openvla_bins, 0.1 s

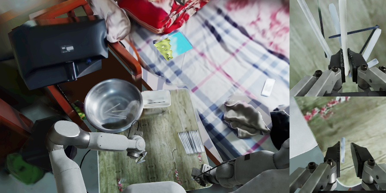R 280 447 1174, -22 37 90, 30 -85 42, 19. L -44 360 1298, 0 44 90, 98 19 -9, 7. Camera 1336, 0 -44 -90

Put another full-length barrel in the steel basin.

128 128 128 128 128 128 49 129 127 127 128 128 128 0
